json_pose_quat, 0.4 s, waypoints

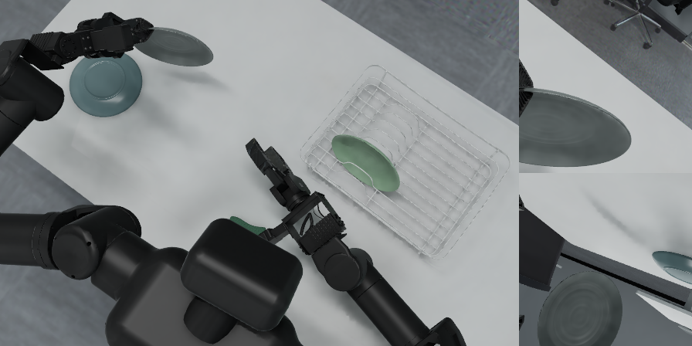R 361 158 167, 40 89 -20, -31 34 89, 80. L 413 477 280, 74 -17 -65, -61 -59 -53, 3. Camera 26 -74 1433, 22 15 -96, 56 -83 0
{"right": {"position": [0.361, 0.158, 0.167], "rotation": [0.262, -0.004, 0.775, 0.575], "gripper": 0.080}, "left": {"position": [0.413, 0.477, 0.280], "rotation": [0.113, -0.797, 0.438, -0.400], "gripper": 0.003}}

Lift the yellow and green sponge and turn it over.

{"right": {"position": [0.323, 0.115, 0.152], "rotation": [0.118, 0.153, 0.825, 0.532], "gripper": 0.084}, "left": {"position": [0.393, 0.536, 0.254], "rotation": [0.227, -0.737, 0.480, -0.418], "gripper": 0.000}}
